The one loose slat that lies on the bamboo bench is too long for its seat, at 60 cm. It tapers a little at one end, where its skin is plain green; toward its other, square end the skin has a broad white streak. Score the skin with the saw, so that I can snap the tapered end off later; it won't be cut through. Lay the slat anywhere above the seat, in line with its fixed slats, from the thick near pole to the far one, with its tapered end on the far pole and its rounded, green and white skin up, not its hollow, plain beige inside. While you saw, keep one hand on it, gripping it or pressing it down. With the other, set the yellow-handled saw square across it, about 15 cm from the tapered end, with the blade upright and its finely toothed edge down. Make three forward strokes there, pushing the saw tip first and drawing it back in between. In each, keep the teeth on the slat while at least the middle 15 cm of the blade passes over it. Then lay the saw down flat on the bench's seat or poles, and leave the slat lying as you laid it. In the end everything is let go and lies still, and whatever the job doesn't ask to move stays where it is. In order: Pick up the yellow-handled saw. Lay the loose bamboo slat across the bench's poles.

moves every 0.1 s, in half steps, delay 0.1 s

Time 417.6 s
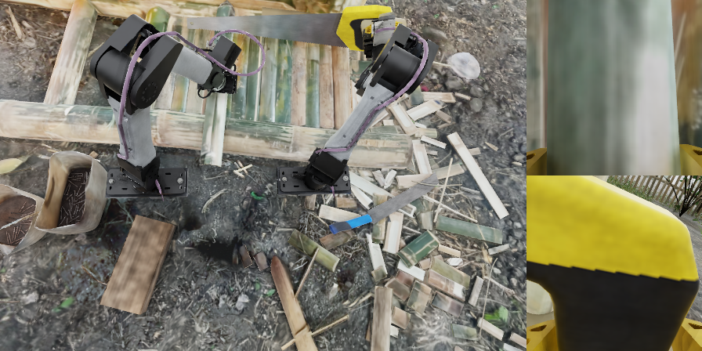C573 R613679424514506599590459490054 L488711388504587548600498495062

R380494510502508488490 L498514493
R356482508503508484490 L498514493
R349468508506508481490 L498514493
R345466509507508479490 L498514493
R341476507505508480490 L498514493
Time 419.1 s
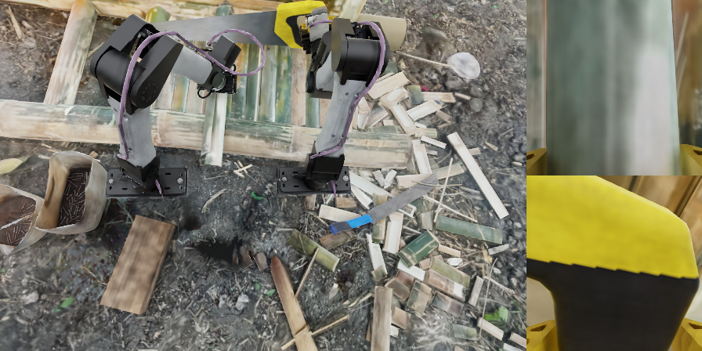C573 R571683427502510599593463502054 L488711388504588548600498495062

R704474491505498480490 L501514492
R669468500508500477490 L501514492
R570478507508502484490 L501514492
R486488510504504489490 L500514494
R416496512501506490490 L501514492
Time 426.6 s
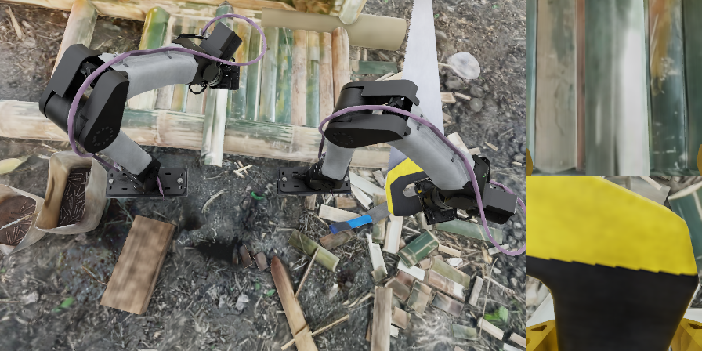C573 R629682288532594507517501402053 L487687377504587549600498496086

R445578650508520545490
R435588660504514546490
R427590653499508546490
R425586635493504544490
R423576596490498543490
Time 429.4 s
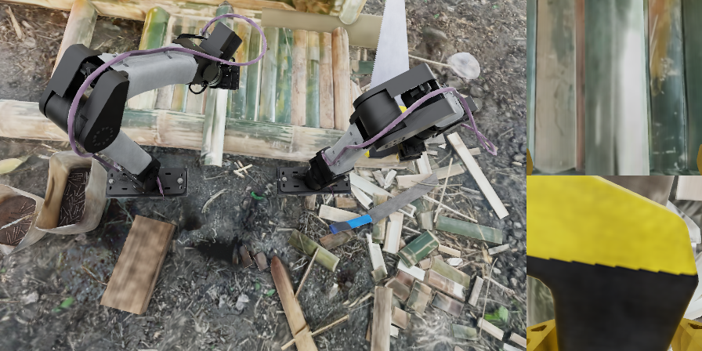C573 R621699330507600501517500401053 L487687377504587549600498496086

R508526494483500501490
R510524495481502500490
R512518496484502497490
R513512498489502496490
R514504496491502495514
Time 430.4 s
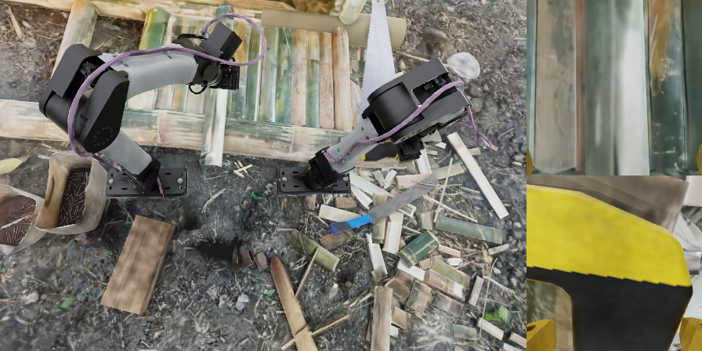C573 R623704332505600495519494402063 L487687377504587549600498496086

R491508484490502503500
R481498481489502507500
R472488478488502511500
R468464483490502511500
R473442487492500510500
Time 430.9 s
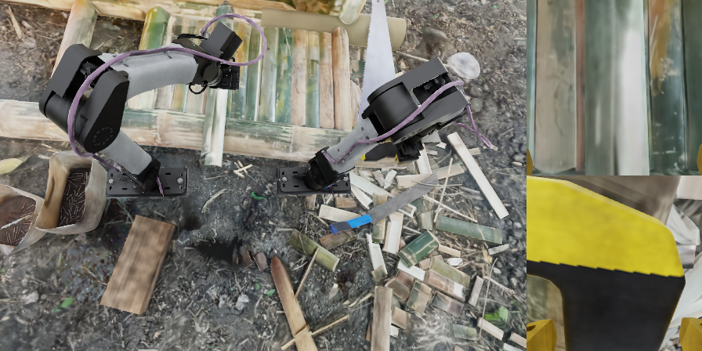C573 R621703331502600492518491402063 L487687377504587549600498496086

R485416495495500503506
R494404500498500499506
R501414504499500496500
R504428506500500494500
R500456500
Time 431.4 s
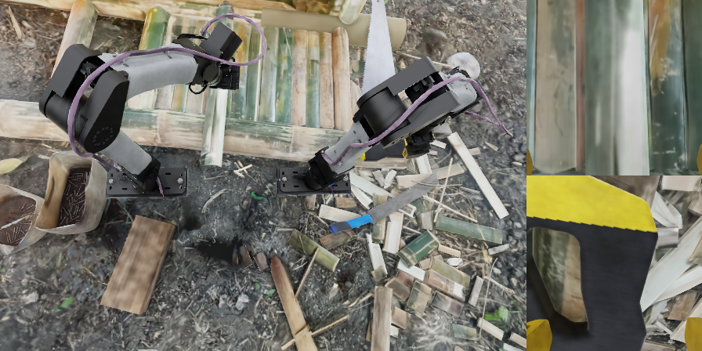C573 R621690332503600491518491402068 L487687377504587549600498496086

R497474497
R496484494
R497486495
R499486496
R501486496
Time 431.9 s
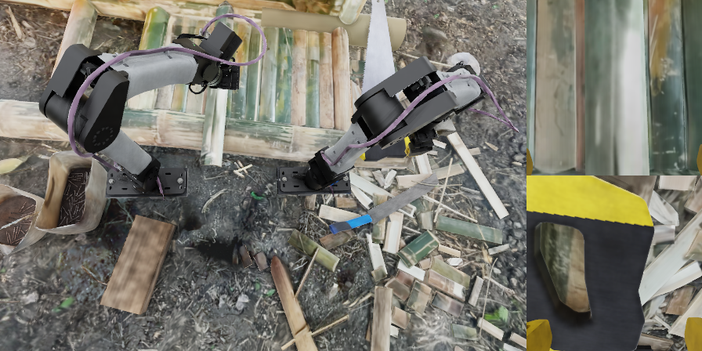C573 R621687332503600491518491402068 L487687377504587549600498496086

R503486499
R503490499
R502494501
hold
hold
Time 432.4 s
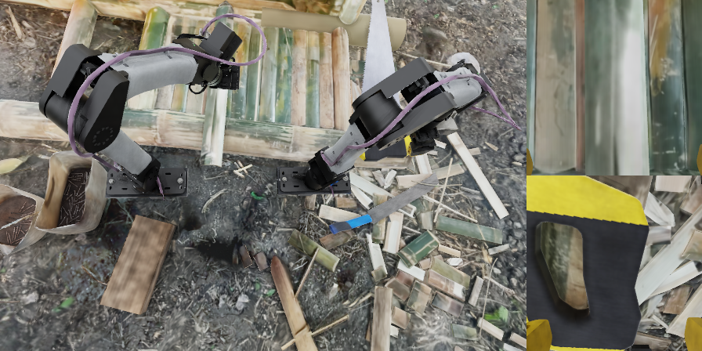C573 R621685332504599491518490402068 L487687377504587549600498496086

hold
hold
hold
hold
hold
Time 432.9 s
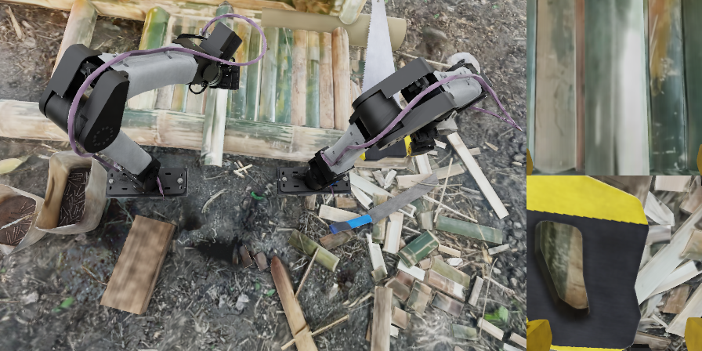C573 R621685332504599491518490402068 L487687377504587549600498496086

hold
hold
hold
hold
hold
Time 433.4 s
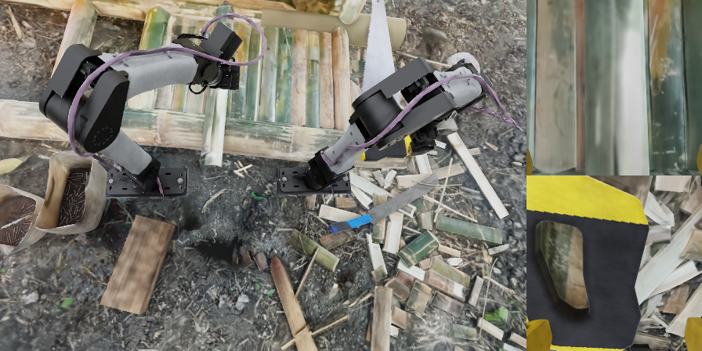C573 R621685332504599491518490402068 L487687377504587549600498496086

hold
hold
hold
hold
hold
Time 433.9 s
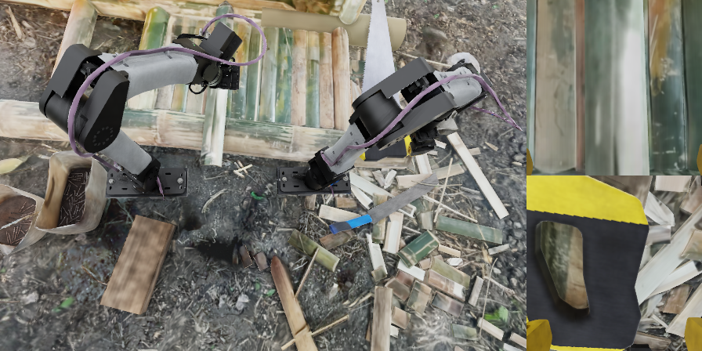C573 R621685332504599491518490402068 L487687377504587549600498496086

done
